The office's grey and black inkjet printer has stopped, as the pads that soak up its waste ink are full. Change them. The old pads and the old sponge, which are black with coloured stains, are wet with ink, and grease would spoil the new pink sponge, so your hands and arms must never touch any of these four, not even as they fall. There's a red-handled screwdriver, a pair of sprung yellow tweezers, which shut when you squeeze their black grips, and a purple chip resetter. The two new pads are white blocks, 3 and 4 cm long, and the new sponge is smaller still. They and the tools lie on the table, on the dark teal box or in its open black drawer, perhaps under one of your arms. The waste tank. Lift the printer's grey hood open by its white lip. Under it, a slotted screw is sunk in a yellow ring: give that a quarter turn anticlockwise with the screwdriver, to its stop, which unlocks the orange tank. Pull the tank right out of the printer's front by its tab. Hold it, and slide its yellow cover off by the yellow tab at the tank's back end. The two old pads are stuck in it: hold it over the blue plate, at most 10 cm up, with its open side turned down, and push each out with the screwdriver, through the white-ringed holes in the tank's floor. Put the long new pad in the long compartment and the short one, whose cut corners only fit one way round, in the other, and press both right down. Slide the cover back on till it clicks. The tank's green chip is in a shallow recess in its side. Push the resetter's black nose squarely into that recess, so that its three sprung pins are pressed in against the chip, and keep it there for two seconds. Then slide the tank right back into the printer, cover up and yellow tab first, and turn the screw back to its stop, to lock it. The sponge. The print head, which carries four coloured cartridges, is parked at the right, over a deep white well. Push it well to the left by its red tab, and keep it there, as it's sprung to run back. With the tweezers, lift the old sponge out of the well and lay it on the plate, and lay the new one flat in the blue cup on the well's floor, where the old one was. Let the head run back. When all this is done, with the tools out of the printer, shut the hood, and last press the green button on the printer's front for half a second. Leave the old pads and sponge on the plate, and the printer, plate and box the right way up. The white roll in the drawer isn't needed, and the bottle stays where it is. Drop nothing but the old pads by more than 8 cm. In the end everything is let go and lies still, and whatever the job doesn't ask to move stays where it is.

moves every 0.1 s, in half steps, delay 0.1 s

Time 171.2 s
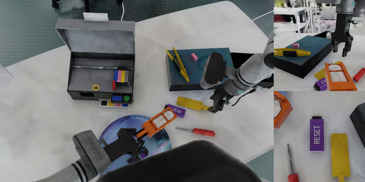C565 R563670314491600503534500594039e613567287 L505656286573541554558504418010e405601212

R494532497500500500491
R494526499
R496528501
R496526499
R498516500
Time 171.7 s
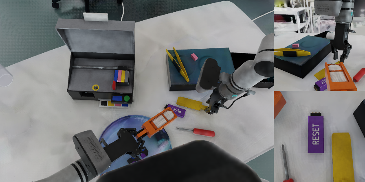C565 R562677314491600503534500594029e611573288 L505656286573541554558504418010e405601212

R498512500
R498514500
R498516500
R498516500
R498516498
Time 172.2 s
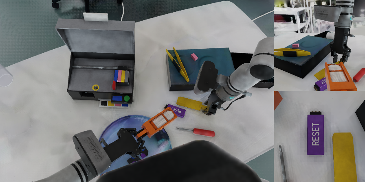C565 R562681314491600503534500594029e610575288 L505656286573541554558504418010e405601212

R498514498
R500508500
hold
hold
hold
